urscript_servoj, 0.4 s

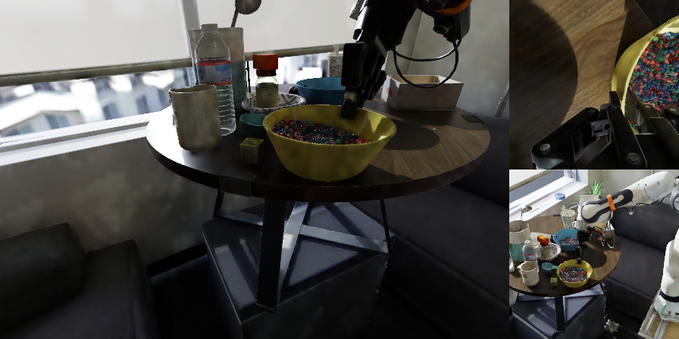R joints 19 -9 -13 -134 28 121 -17, 463 143 60, -7 44 -89, -13 88 45, 16. Camera 232 497 177, 72 -50 -48, -59 -81 -4
servoj([0.3304, -0.1624, -0.2217, -2.3308, 0.4809, 2.1058, -0.2896])
rq_move(209)

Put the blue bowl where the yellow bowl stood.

servoj([0.3446, -0.1615, -0.2267, -2.3367, 0.4721, 2.1139, -0.2888])
rq_move(127)
